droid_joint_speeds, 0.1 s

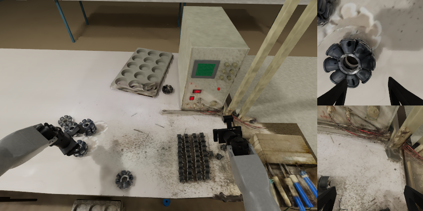R joints 5 -10 1 97 1 -40 0, 603 -290 114, 79 -9 -61, 3 -98 17, 89. L joints 36 69 -68 -81 38 38 31, 512 492 71, 15 -13 -98, -67 -75 -1, 54. Torso joints -64. Base. Camera 155 59 841, 65 0 -76, 1 -100 0

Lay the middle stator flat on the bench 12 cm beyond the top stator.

[0.00, 0.00, 0.00, 0.00, 0.00, 0.00, 0.00, 0.01, 0.00, -0.05, -0.01, 0.08, -0.02, -0.05, 0.01, 0.39, 0.000, 0.000, 0.000, 0.00]
